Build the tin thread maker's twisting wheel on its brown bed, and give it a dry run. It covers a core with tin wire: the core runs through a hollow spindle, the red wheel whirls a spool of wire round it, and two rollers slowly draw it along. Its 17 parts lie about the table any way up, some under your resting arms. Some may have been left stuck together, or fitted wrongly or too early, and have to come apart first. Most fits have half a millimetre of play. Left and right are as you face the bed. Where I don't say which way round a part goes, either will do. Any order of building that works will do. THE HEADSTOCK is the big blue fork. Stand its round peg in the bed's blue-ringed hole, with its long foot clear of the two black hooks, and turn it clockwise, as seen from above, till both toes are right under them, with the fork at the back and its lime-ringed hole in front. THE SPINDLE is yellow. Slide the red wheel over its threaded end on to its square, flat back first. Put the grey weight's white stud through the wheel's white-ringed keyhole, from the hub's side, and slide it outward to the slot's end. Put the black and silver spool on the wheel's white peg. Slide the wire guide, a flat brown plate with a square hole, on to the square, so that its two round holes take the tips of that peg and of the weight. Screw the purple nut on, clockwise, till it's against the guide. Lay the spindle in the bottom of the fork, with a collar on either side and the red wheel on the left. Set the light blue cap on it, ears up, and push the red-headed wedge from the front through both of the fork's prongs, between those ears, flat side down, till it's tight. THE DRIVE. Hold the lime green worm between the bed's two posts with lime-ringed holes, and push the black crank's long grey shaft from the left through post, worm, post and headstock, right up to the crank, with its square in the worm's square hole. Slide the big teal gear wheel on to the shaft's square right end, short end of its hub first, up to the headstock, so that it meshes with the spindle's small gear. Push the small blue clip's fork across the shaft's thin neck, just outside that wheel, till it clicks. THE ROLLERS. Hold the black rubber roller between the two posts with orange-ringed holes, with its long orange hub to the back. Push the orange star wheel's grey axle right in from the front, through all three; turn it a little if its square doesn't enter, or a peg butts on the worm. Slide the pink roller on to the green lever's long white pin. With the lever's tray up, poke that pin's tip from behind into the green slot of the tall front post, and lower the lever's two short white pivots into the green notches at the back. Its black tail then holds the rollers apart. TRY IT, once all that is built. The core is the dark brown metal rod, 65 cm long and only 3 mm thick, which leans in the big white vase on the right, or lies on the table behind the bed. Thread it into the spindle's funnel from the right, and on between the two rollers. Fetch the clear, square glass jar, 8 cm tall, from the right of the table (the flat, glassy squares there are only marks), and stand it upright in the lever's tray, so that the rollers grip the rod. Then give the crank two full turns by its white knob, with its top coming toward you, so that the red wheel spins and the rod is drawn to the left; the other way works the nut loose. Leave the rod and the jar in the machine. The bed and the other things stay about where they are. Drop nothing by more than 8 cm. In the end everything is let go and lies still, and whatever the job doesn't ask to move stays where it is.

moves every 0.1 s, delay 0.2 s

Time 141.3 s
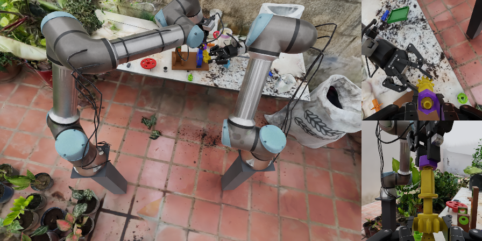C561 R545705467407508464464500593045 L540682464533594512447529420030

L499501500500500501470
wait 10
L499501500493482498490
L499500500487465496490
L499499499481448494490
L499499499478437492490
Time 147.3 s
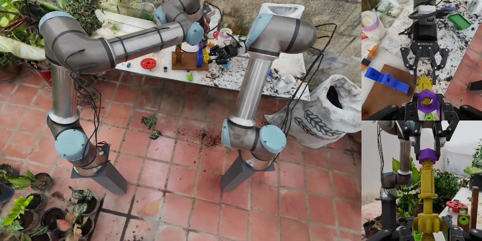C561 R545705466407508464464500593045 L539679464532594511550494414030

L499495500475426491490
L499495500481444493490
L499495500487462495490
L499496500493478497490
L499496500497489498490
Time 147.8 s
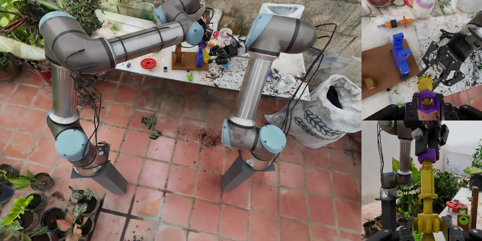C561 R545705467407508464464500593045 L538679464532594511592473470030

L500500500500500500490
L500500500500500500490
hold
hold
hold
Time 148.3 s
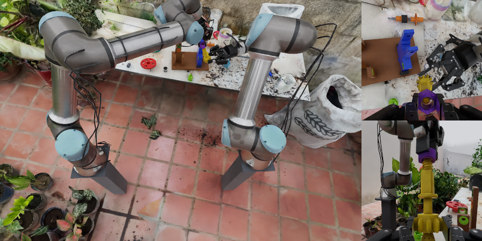C561 R545705467407508464464500593045 L538679464532594511594471480030

hold
hold
hold
hold
hold
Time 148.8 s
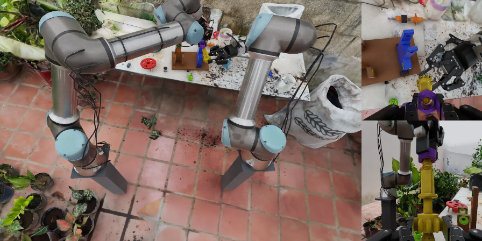C561 R545705467407508464464500593045 L538679464532594511593471479030

hold
hold
L500500500498494499490
L500498500496488499490
L499498500495486498490
L499497500494482498490
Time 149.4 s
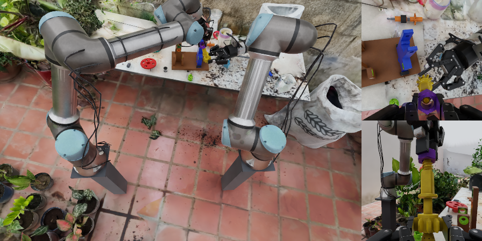C561 R545705467407508464464500593045 L538679464532594511594471480030

L499496500494480497490
L499495500494481498490
L499494500494480497490
L499493500493479497490
L499493500494481497490
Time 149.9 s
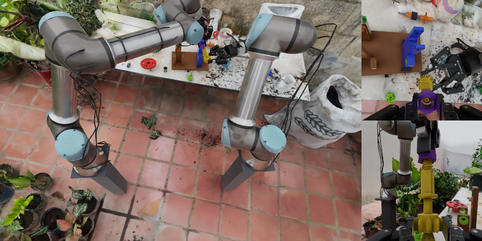C561 R545705467407508464464500593045 L538679463531594511595469500030

L499492500494480497490
L499492500493480497490
L499492500494481497490
L499493500496486498490
L499494500497491498490
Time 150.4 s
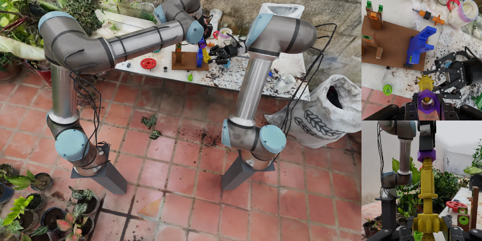C561 R545705467407508464464500593045 L538678463531594511592467522030

L499495500499495499490
L499495500499497499490
L500496500
L500496500
L500496500
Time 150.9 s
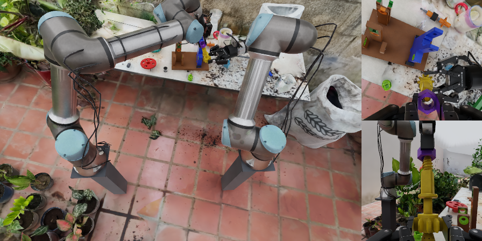C561 R545705467407508464464500593045 L538678463531594511590467529030

L500497500
L500498500
hold
hold
hold
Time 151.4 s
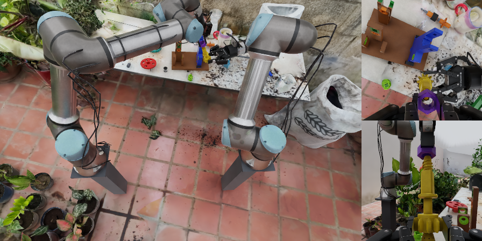C561 R545705467407508464464500593045 L538676463532594511589466530030

hold
L495488499501501501490
L490476498
L481470498504515506490
L474469498506527511490
L465478498508540516490
L459487498508548519490
L453504497507553519490
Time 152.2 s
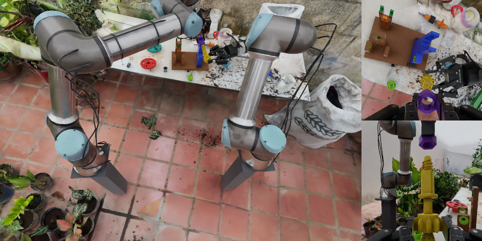C561 R545705467407508464464500593045 L533669463528596510594471516030

L450518497506555520490
L449538497504555519490
L449555497502555518490
L454571497500551517490
L458581497499547515490
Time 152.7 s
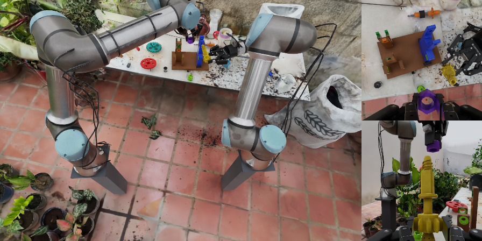C561 R545705467407508464464500593045 L519674462512599506592491461030

L465588498498542513490
L471594498497538511490
L477597498497531509490
L481598498497524507490
L485594499498516505490
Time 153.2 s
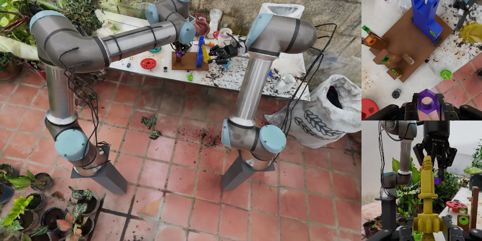C561 R545705467407508464464500593045 L508698461500600502565501424030

L488589499499510503490
L492574499499505502490
L494560499
L496541499
L497526499
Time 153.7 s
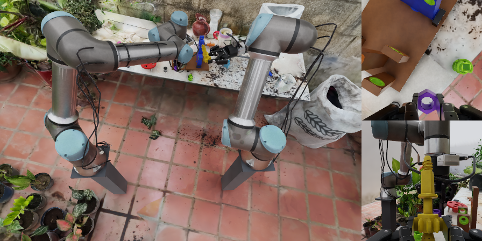C561 R545705467407508464464500593045 L505723461496600500554502416030

L498516499
L499509499
L499506499
L499502500
hold
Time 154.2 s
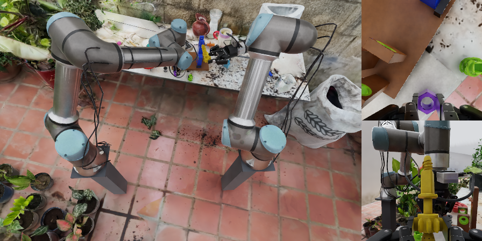C561 R545705467407508464464500593045 L504730461496600500554502416030

hold
L500498500
L500498500
L500498500
L501498500
L501498500
L501498501
L501498500
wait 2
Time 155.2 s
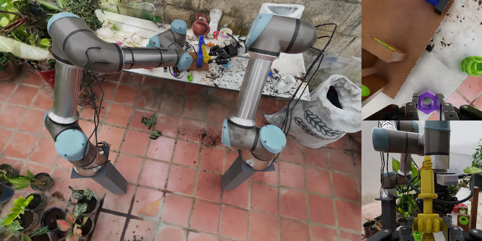C561 R545705467407508464464500593045 L504730461496600500554502416030

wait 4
L500502500
L500503500
L500504500
L500504500
L499505500
L499506500
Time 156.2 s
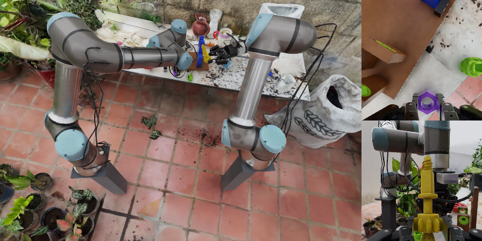C561 R545705467407508464464500593045 L504729461496600500554502416030

L499507499
L499507499
L499507499
L499507499
L499507499
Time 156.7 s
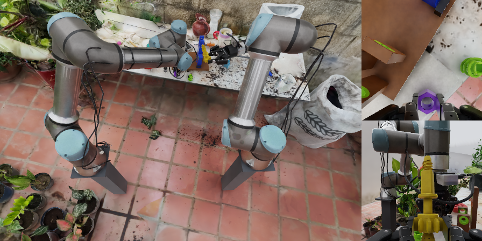C561 R545705466407508464464500593045 L504730461496600500554502416030

L499506500
L499506500
L499506500
L499507499
L499506499
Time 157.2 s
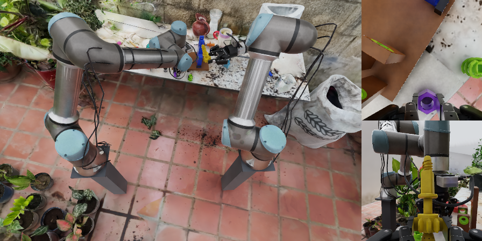C561 R545705466407508464464500593045 L504731461496600500554502416030

L499507499
L499507499
L500500500
hold
L500499500
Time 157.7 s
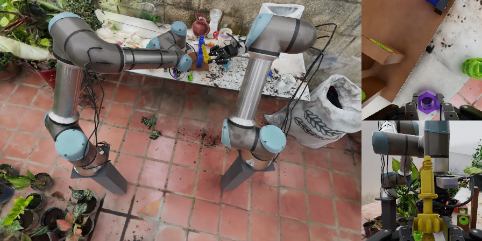C561 R545705466407508464464500593045 L504732461496600500554502416030

hold
hold
hold
hold
hold
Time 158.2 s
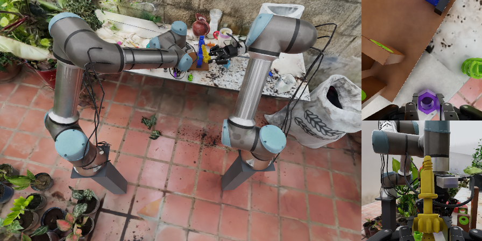C561 R545705466407508464464500593045 L504732461496600500554502416030

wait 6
L500500500501500499514
L500500500501500499512
L500500500501500499512
L499499499500500500512
L499499500500500500506
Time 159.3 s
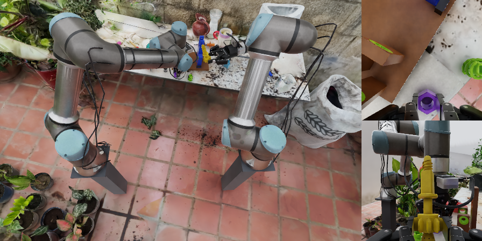C561 R545705466407508464464500593045 L504732461496600500554502416035

L500498500
hold
hold
hold
hold
hold
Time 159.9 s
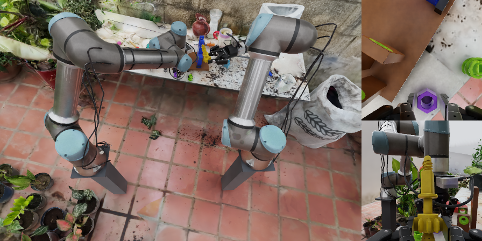C561 R545705466407508464464500593045 L504732461496600500554502416042

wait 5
L500493500
L500485500
L499467498
L498451497
L488454496509509497488
L479463495518517494488
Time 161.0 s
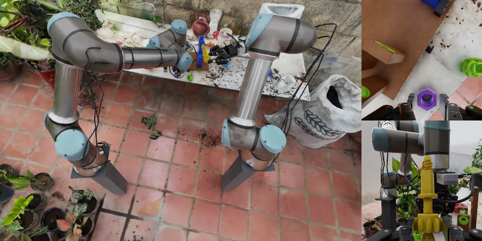C561 R545705466407508464464500593045 L504727461496600500554502416042

L469478495528526492488
L461490495536531491490
L456496495542534492500
L452500495546534493500
L449501494549532495500
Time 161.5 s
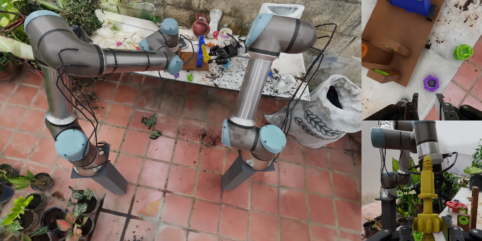C561 R545705466407508464464500593045 L497719460506597525535521409029

L447501494551529497500
L443500493553525499500
L443499493554521500500
L451500492544515501500
L448500492546511502500
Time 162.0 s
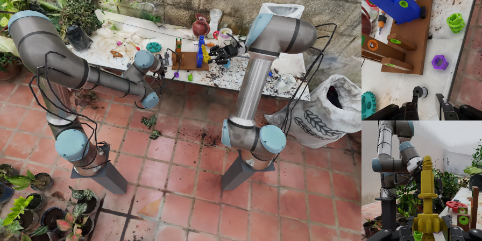C561 R545705466407508464464500593045 L484720459524574563510563423029

L455499492537507502500
L452499492539505503500
L458499493532503503500
L452500492536498503500
L460501493529497503500
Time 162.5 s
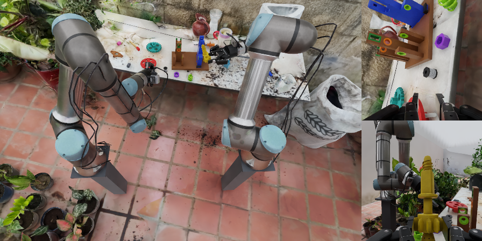C561 R545705466407508464464500593045 L472720458530543585502589454029

L451503492535493503500
L461503493527494502500
L471503495519495501500
L481503496511497501500
L489502498506499501500
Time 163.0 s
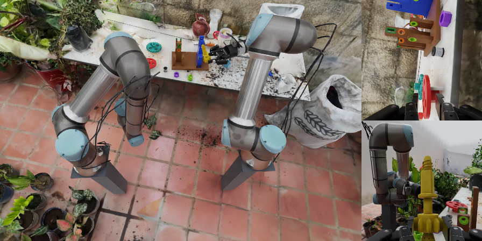C561 R545705466407508464464500593045 L460720456525514596501599485029

L494502499
L497501499
hold
hold
hold
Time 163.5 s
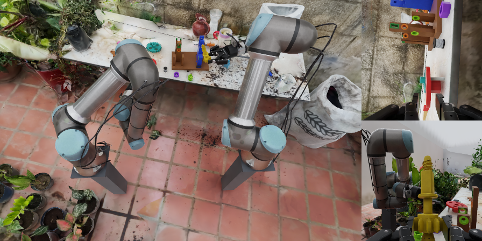C561 R545705466407508464464500593045 L457720455524509597500600490029

hold
hold
L503503510497500499486
L505505519495501499486
L507506526495501499486
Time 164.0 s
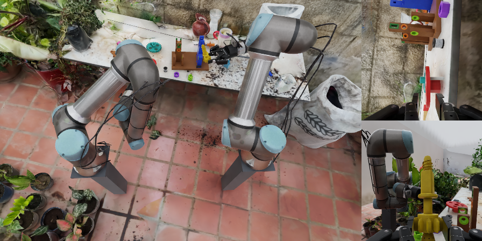C561 R545705466407508464464500593045 L457721455524510597500600490029

L508506530496501499490
L508505530497501499500
L508504529
L507502525
L506502521
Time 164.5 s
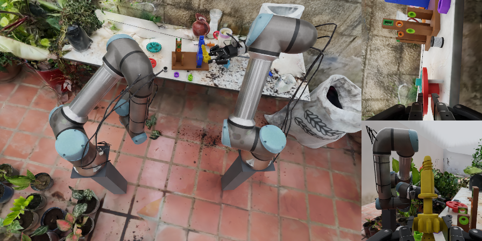C561 R545705466407508464464500593045 L459723463525514596500599485016

L504500515
L503500509
L502499505501500500484
L501499503501500500484
L501499501501500500484
